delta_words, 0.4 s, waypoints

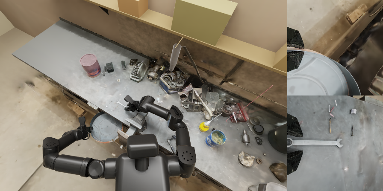R -176 1281 596, -52 77 35, 56 0 83, 29. L -530 1383 418, -10 90 43, 98 0 22, 4. Camera 1302, -1 87 49, 100 1 0

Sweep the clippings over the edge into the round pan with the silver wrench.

R left 3 down 4 tipaway 0 close 1 L right 0 tipaway 0 close 4
